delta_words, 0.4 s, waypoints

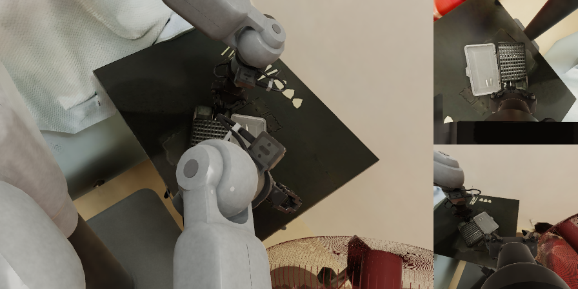R 124 675 320, 38 84 39, 71 1 -71, 89. L 8 826 587, -30 95 -1, -94 -29 18, 3. Camera 850, 1 86 52, 100 -1 0

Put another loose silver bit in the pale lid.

L right 3 up 41 near 2 tipaway 0 close 3
